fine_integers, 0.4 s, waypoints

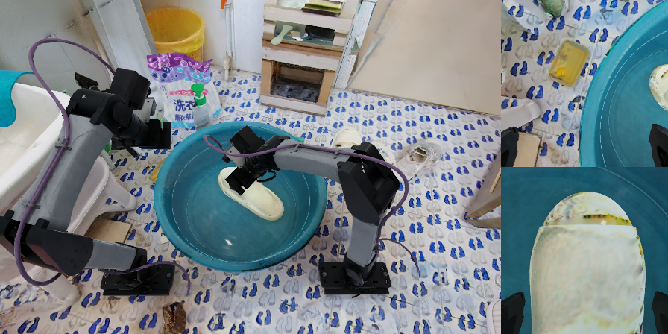R 289 17 105, 27 33 -91, 77 -63 0, 89. L 278 258 298, 44 2 -90, 2 -100 -1, 90. Camera -193 2 855, 57 -2 -82, -1 -100 1
28915,1684,10532,-26186,-12378,-5821,8869,27803,25848,29772,-30477,-351,-7113,8960

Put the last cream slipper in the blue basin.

31917,-5848,21173,-27879,-8904,-6320,8924,27800,25853,29775,-30475,-352,-7114,8960
